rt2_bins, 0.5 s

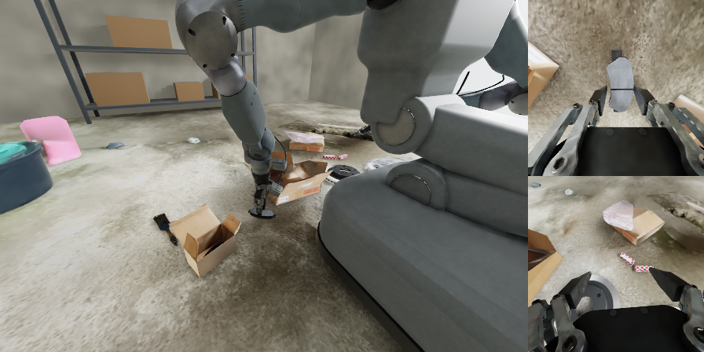R 410 -350 220, 76 18 -62, 26 -97 3, 101. L 200 363 56, -1 0 -100, -73 69 1, 46. Camera -368 635 569, 78 -39 -48, -45 -89 0

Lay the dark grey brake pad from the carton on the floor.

0 128 128 128 128 128 128 0 127 129 111 128 128 128 251
